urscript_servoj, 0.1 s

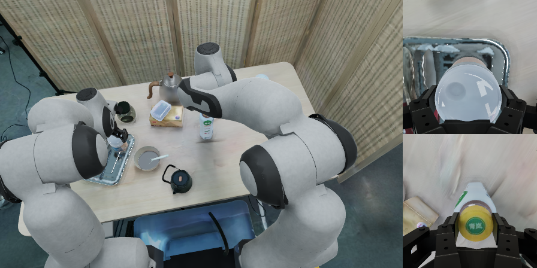R joints 13 11 5 -118 -1 129 27, 553 -72 213, 0 0 -100, -81 -59 0, 37. L joints 3 18 6 -133 -3 151 -19, 512 339 77, 0 0 -100, -23 -97 0, 68. Camera -41 -26 1096, 48 -2 -88, -6 -100 -1
servoj([0.2326, 0.1978, 0.0820, -2.0575, -0.0189, 2.2542, 0.4775]) # right
rq_move(143) # right
servoj([0.0606, 0.3111, 0.1077, -2.3283, -0.0607, 2.6352, -0.3341]) # left
rq_move(52) # left

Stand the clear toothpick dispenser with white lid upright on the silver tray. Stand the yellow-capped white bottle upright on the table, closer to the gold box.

servoj([0.2329, 0.1967, 0.0813, -2.0568, -0.0189, 2.2520, 0.4773]) # right
rq_move(44) # right
servoj([0.0603, 0.3083, 0.1080, -2.3288, -0.0600, 2.6327, -0.3346]) # left
rq_move(1) # left
